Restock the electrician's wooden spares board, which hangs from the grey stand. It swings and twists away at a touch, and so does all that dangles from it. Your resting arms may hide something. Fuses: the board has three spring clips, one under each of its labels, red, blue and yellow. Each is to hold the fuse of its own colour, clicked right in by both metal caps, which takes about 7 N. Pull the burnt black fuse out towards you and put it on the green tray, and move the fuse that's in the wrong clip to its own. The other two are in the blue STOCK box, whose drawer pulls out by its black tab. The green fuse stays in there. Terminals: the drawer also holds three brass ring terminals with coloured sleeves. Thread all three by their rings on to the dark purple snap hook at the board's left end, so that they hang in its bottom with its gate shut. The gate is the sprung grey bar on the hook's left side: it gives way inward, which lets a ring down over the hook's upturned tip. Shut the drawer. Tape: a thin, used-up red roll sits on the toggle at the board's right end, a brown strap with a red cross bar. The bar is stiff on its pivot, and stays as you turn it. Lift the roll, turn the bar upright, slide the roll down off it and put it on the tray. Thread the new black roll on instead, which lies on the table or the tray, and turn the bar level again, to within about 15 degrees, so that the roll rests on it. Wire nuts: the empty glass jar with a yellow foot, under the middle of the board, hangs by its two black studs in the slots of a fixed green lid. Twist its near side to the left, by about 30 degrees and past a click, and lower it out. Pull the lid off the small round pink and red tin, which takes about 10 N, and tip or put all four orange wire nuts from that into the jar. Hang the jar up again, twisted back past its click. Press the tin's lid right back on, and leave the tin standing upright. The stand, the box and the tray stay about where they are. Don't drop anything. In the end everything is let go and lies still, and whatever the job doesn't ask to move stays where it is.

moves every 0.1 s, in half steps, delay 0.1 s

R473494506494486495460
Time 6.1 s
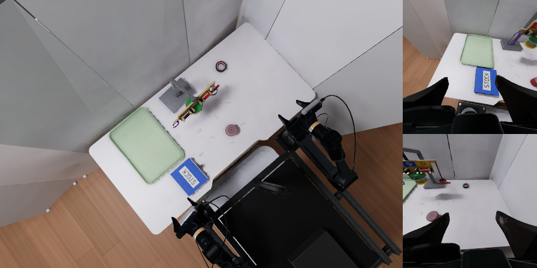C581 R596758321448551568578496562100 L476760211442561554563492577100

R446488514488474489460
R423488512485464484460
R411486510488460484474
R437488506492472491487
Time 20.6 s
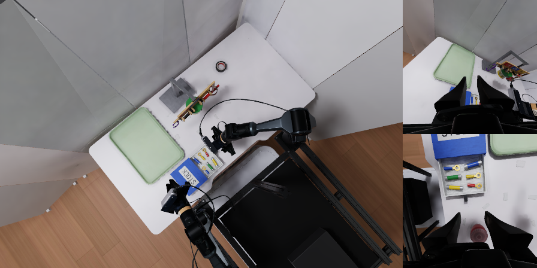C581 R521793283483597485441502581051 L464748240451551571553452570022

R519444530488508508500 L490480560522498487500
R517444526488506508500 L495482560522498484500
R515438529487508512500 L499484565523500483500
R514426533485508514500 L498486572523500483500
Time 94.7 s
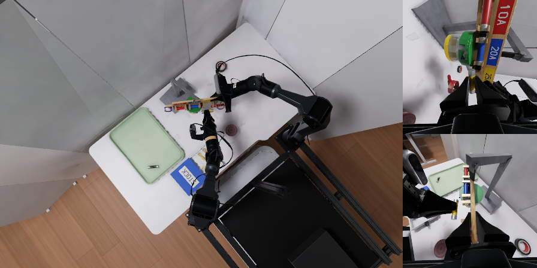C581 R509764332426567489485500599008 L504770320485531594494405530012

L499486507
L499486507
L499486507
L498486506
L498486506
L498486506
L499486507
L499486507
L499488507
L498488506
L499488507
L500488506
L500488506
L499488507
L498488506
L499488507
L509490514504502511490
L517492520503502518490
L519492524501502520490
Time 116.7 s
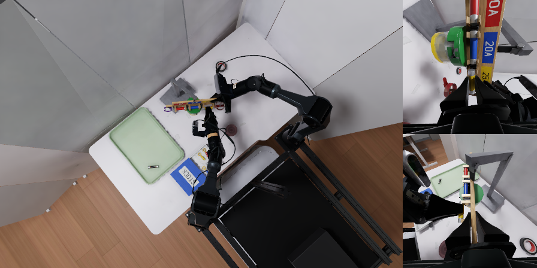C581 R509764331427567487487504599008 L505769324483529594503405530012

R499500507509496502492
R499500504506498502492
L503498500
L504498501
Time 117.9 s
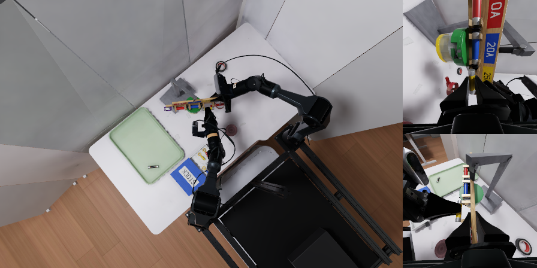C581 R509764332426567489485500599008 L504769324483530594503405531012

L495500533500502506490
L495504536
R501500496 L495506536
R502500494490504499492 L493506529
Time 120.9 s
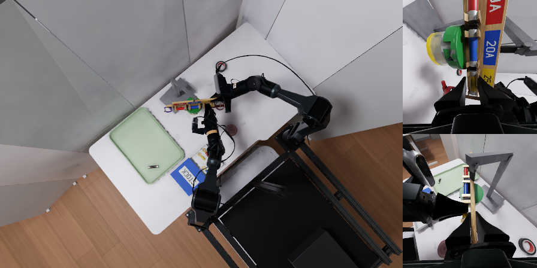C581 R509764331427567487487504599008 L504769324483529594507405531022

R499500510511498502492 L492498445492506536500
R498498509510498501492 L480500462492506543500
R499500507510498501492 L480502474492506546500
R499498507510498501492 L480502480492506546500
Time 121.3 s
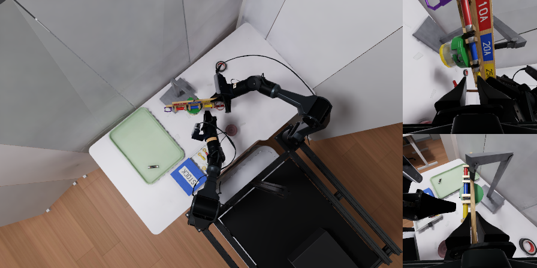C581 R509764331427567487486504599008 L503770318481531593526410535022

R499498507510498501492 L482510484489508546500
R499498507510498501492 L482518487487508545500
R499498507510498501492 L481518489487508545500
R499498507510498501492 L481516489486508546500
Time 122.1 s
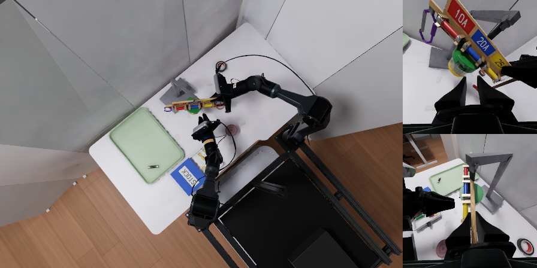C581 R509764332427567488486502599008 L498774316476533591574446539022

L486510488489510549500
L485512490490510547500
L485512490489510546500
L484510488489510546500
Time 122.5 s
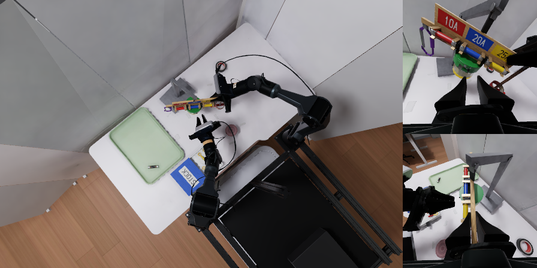C581 R509764332427567488485501599008 L496776315473532591588471536022

L484510488489510546500
L482510490489510546500
L487508491494506532500
L488506489495506530500
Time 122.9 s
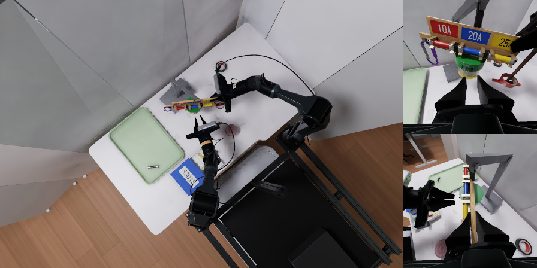C581 R509764332427567489485501599008 L494778315471532590594494532022

L488506489495506533500
L489506491495506527500
L497498495498504514500
L503492497502500501500
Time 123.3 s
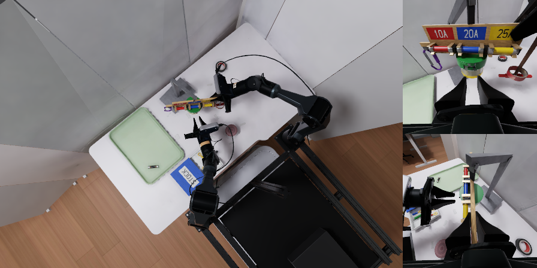C581 R509764332427567489485501599008 L492779314470530590595511528022

L504492495
L504492495
L503492497
L501492496
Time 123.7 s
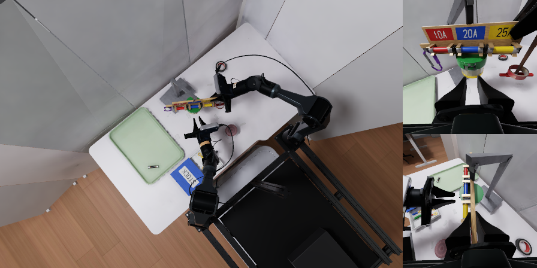C581 R509764332427567489485501599008 L492779314470530590595512528022

L501492496504498495500
L501492496504498495500
L503492497504498495500
L501492496504498495500
L501492496504498495500
L503492497
L501492496504498495500
L501492496504498495500
L501492496504498495500
L499496510504498495540
L496500523504498493540
L494504532504500493540
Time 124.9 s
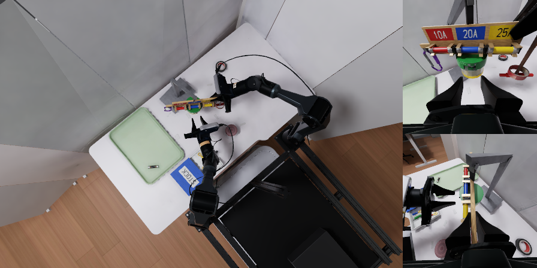C581 R509764332427567489485501599008 L492778315470530590595512528046

L494508534502500494539
L494510537501500496526
L494510540501500496510
L492512543
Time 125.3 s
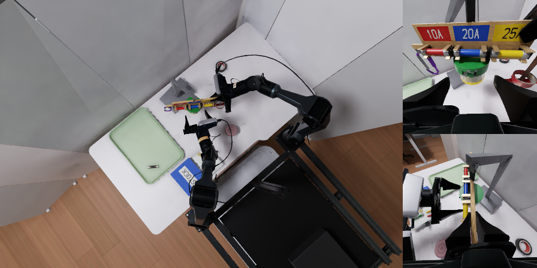C581 R509764332427567489485501599008 L490780321470530591595510529095

L491512540
L494510534
L496508529
L497506524
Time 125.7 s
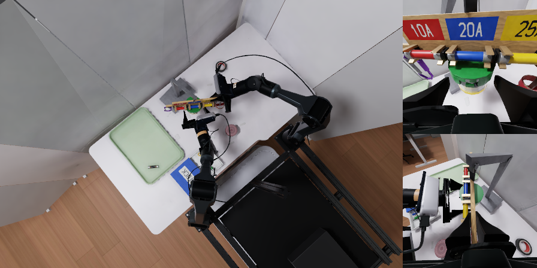C581 R509764332427567489485501599008 L489782327470530590595510529095

L497506521
L497504519
L497504519
L498504517
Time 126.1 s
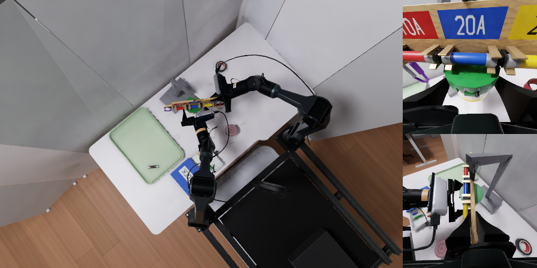C581 R509764332427567489485501599008 L487783330470530590595510529095

L501500508
L503498503503500500500
L506496500
L504496501
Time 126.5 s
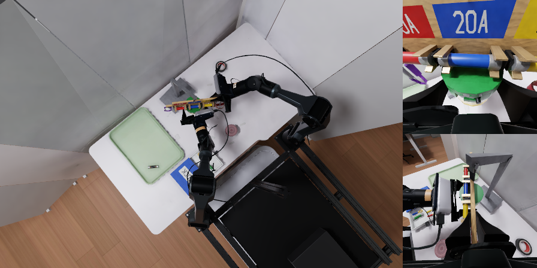C581 R509764332427567489485500599008 L487784331470530590595510529095

L503496500
L500496500
L501496498
L503496500
L503496500
L501496498
L500496500
L503496500
L503496500
L503496500
L501496498
L503496500501500498460
L503496500501500498460
L503496500501500498460
L503496500501500498460
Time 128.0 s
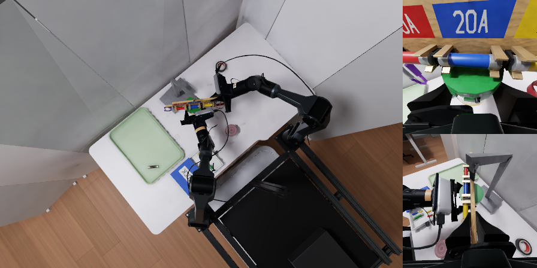C581 R509764332427567489485500599008 L487784331470530590595510529071

L503496500501500498460
L503496500501500498460
L503496500
L503496500
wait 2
L500494497501512498490
L500494494498526499490
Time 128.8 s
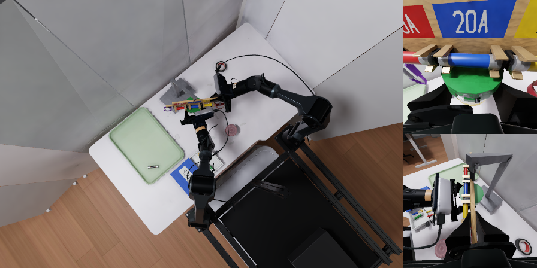C581 R509764332427567489485500599008 L487784332471530591596509528071

L502494494496536499490
L504494495497538500490
L504488501500538500490
L503482505503538500490
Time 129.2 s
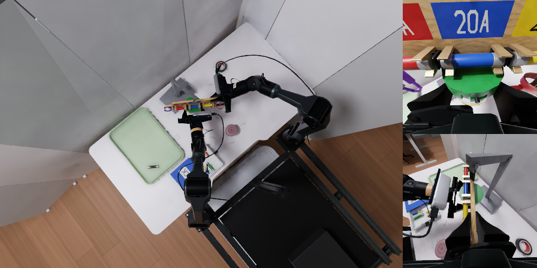C581 R509764332427567489485501599008 L487784331487532594599509510071

L506488505501538498490
L506494505498538499490
L506494502498538499490
L506496502498538499490
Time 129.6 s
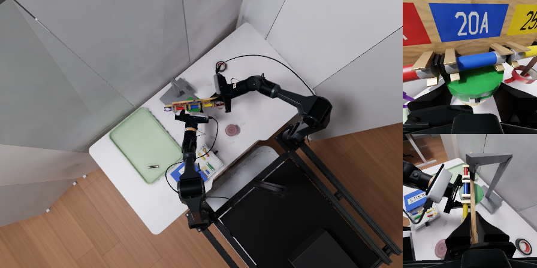C581 R509764332427567489485500599008 L488784332508533594599509488071

L504496501500526497490
L503492503503514497490
L500506500503504497490
L495522496503500500490
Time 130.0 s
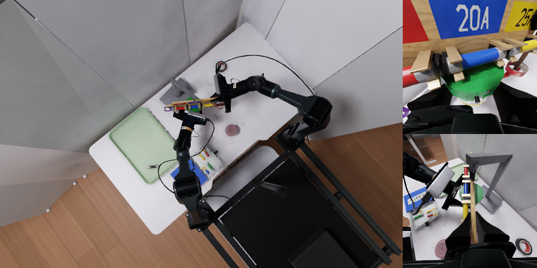C581 R509764332427567489485501599008 L489784331521535591597507476071

L493542496
L490564496
L492584479498490499490
L493606459494480498490
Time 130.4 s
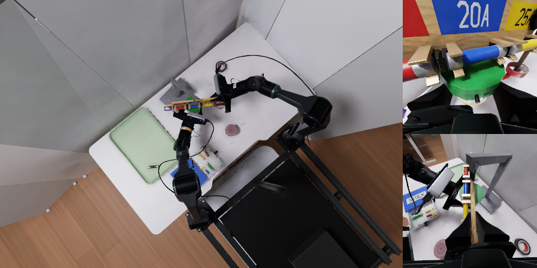C581 R509764332426567489485499599008 L488788332520529593597507477071

L494600455493480496490
R498498509497490500492 L495566461504478493490
R497498516499484502492 L495544469509476492490
R494496519499480502492 L494538471509476492490
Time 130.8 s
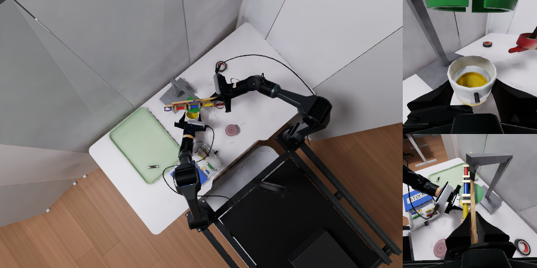C581 R509764333427567488483499598008 L486804324510534593599504487071

R495496514499486502492 L494526479507484495490
R495496514497484500492 L495522485505490497490
R494496516497484500492 L496520489505492497490
R494496516497484500492 L499522489505494497490
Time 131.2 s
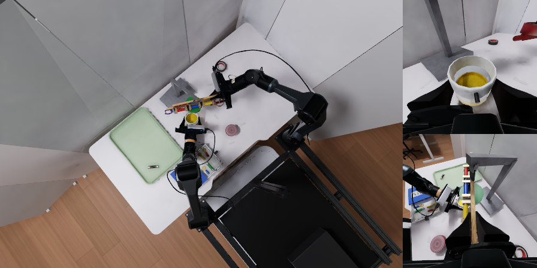C581 R509764335429567479471499596008 L485810321502532595600501497071

R494496516497486503492 L502522489504494498490
R495496512497492503492 L504512493
R495496514499490502492 L503508500
R497498516498486499492 L502506504506500500490
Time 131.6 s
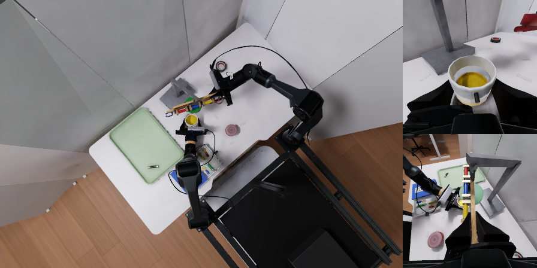C581 R508764336431567474464499593008 L485814320500532595600500500071

R496498520498482499492 L502508507507500501490
R498498517498486499492 L501502511507500501490
R498496509497494500492 L499496507507500501490
R497494503 L497492503504500498490
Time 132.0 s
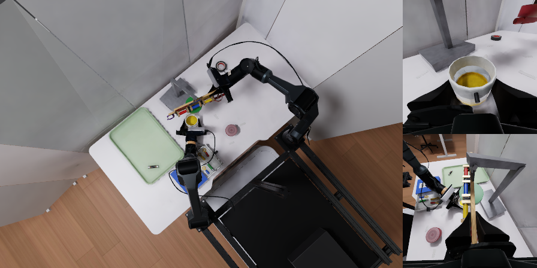C581 R508764338434568468455498589008 L485816320500532595600500500071

R497494503 L499492502
R497494503 L499492502
R499496502496504502492 L500492503
R499496502496504502492 L502492501
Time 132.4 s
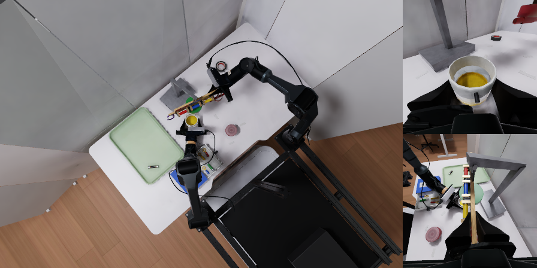C581 R507764338434568467454498589008 L485816320500531595600500500071

R497496503496504502492 L500492503
R499496502496504502492 L500492503
R499496502496504502492 L502492501
R497496503496504502492 L502492501
R497496503496504502492 L500492503
R499496502496504502492 L499492502
R499496502496504502492 L502492501
R499496502496504502492 L500492503
R497496503496504502492 L500492503
R507484504493504505540 L500490500503500500525
R519470506492506506540 L500486497503500500525
R532452515489510512540 L500484497506500500520
R547446528489516512538 L501484496
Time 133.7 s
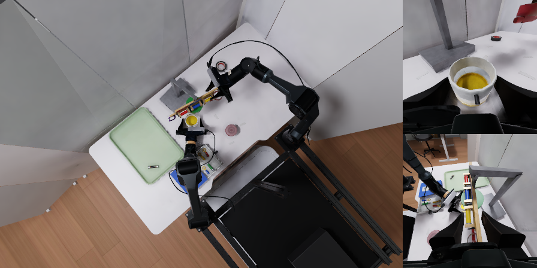C581 R507759336431564466454498589044 L485816320500531595600500500093

R564470518486526498524 L501484474497500500500
R577496501482532484509 L501484450489502501500
R573524474478530473500 L498478432483502501500
R567544463479526466500 L496476419480500501500
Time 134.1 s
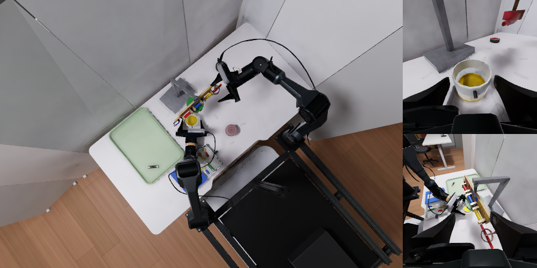C581 R515751334426559468463504593074 L485812316500532595600500500094

R553548470484520467500 L498478429483500501500
R551550473485518468500 L494476428484500500500
R551550475486520467500 L491474423484500500500
R552548477486520467500 L489474421484500497500
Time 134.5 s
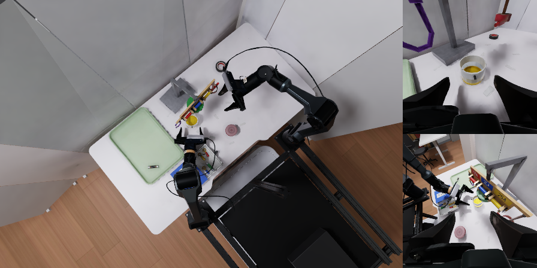C581 R523755324434567466472520594074 L483806303499541591600501500094

R549550477486522467500 L489474419484500497500
R547552477489524467500 L489474419484500497500
R544552477491524468500 L489476419486500498500
R540552485494526468500 L487476417484500500500
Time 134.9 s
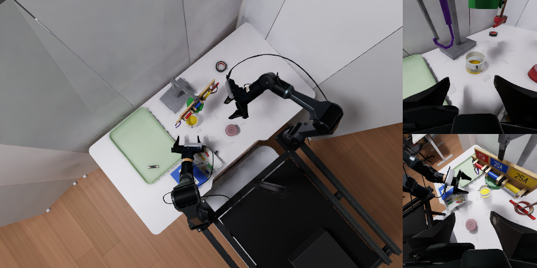C581 R529760316442574465483531594074 L481800291499547588600500501094

R535554491495528469500 L489474416483500498500
R532552496497528470500 L489476416483500498500
R530554499499530470500 L490478414483500498500
R527554502501532472500 L490478414483500498500
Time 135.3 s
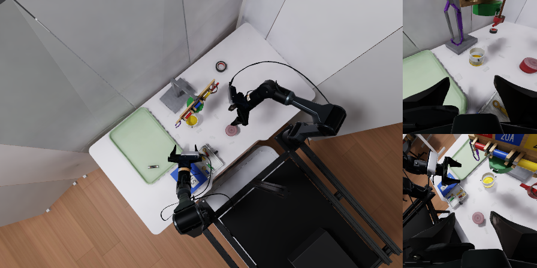C581 R532765311449580468496535593074 L478794280499552586600501501094

R523552504502532473500 L492480416481500497500
R523564504504536469500 L498490445487502497500
R521574503503540463500 L502502473491502498500
R520576507506544463500 L504506490
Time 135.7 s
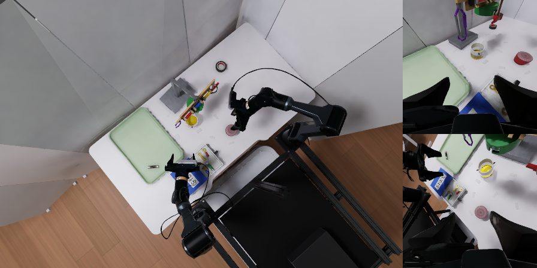C581 R535772306458587474516535592074 L477789270500557582600501500094

R518576510509546463500 L501506496
R516576512510544464500 L501506496
R514576512510544464500 L501504496
R512570513512544465500 L500504494
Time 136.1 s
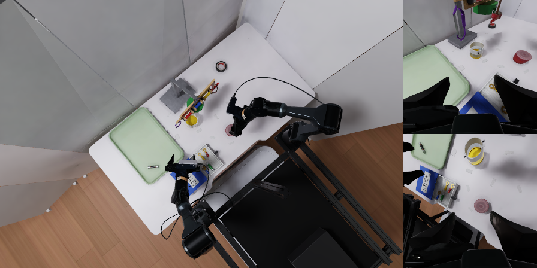C581 R537781303471594484541527587074 L477789270500557582600501500094

R511564512512544465500 L500504494
R508558515512542468500 L501504496
R508552518512538471500 L501504496
R510548519511532475500 L501504496
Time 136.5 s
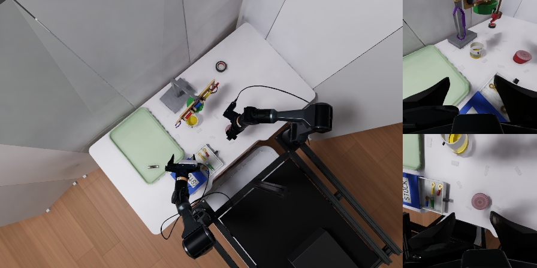C581 R537789300485599492562516577074 L477789270500557582600501499094

R510534522509520481500 L501504496
R510530522509518484500 L501504496
R510528522509516484500 L501504496
R510530522509518484500 L501504496
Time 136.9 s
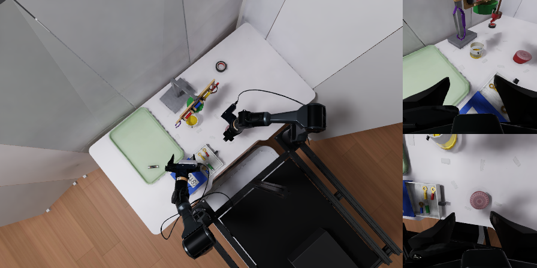C581 R537792299490599495568510572074 L477789269500557582600501499094

R511530523509518484500 L501504496
R511530523509516484500 L501504496
R511528523508516485500 L501504496
R510522525506512490500 L503504497
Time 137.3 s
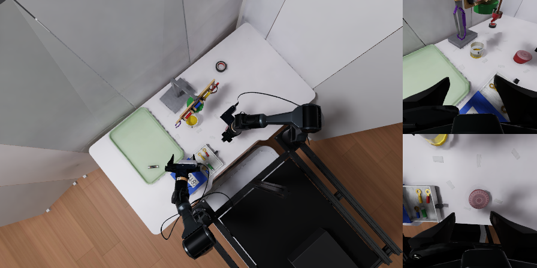C581 R537795298497600497574505567074 L476789269500558582600501500094

R509516526505508494500 L503504497
R509514526507506495500 L503504497
R509514526507506495500 L501504496
R509514526507506495500 L503504497
R509512526507504495500 L503504497
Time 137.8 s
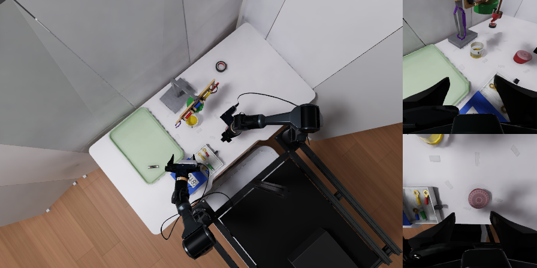C581 R537796298497600497576504565074 L476789269500558582600501500094

R510512528507504495500 L503504497
R510514528507504495500 L500504497
R509514526507504495500 L503504497
R509514526507504495500 L503504497
R510514528507504495500 L503504497
R510514528507504495500 L501504498
R510514528507504495500 L501504498
R510514528507504495500 L500504497
R510514528507504495500 L500504497
R510512522505504494500 L503504497
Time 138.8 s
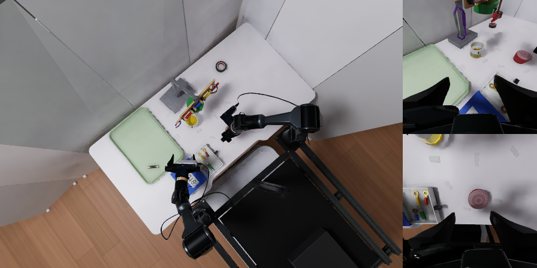C581 R538796299498600498575503566074 L476789269500558582600501500094

R510510516502504494500 L503504497
R506508511 L503504497
R502504507 L501504498
R503504505 L501504498
